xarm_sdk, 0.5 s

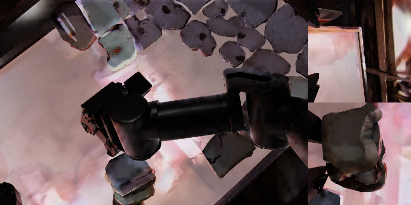R 441 -53 13, 3 16 -99, -100 -5 -4, 44. L 487 228 149, 81 -13 -57, -16 -99 1, 82. Camera 157 14 1157, 23 -20 -95, -65 -76 0
right.set_servo_cartesian([441.4, -52.9, 13.3, -177.8, 9.0, -86.8])
right.set_gripper_position(456)
left.set_servo_cartesian([487.1, 228.2, 149.3, 179.3, -55.1, -8.4])
left.set_gripper_position(850)

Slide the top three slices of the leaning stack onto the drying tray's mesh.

right.set_servo_cartesian([459.2, -99.6, 13.2, -176.6, 8.1, -88.7])
right.set_gripper_position(453)
